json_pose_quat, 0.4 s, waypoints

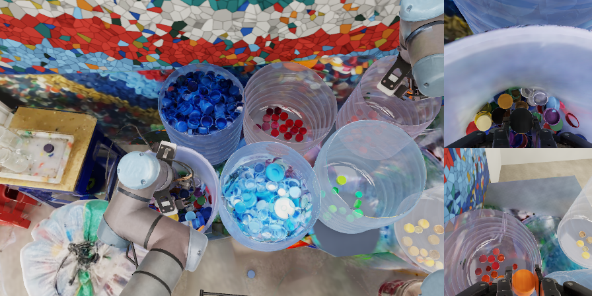R 597 -547 365, -13 -45 -88, -98 18 5, 28. L 567 125 161, 17 -12 -98, -50 -87 2, 29. Camera 299 41 1005, 37 -9 -92, -23 -97 0
{"right": {"position": [0.597, -0.547, 0.365], "rotation": [0.202, 0.625, -0.742, 0.133], "gripper": 0.028}, "left": {"position": [0.567, 0.125, 0.161], "rotation": [0.038, 0.961, -0.254, 0.101], "gripper": 0.029}}

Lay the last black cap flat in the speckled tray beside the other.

{"right": {"position": [0.604, -0.591, 0.344], "rotation": [0.227, 0.607, -0.741, 0.176], "gripper": 0.000}, "left": {"position": [0.567, 0.154, 0.203], "rotation": [0.028, 0.998, -0.015, 0.057], "gripper": 0.000}}
